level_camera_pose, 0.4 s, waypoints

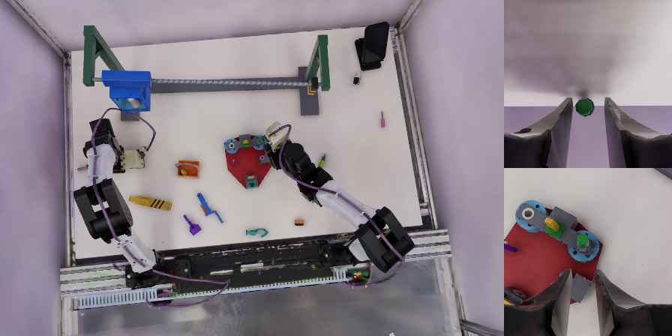R 64 1290 313, -54 52 66, 78 2 63, 25. L -497 1376 267, -34 94 -7, 16 -2 -99, 30. Camera 1391, 1 98 19, 100 -1 0
R516822328446552566578502563025 L376844317466594493516498401030

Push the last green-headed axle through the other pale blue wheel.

R516823328445552566578502563024 L374844317466594494518501402030
